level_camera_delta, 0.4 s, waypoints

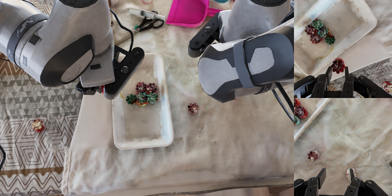R 207 773 378, 1 100 1, 65 -2 76, 54. L -97 757 371, 0 100 3, -56 3 -83, 31. Camera 849, 2 92 40, 100 -2 0

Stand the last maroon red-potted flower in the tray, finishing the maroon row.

R544501501499497501501 L531513536496502500487
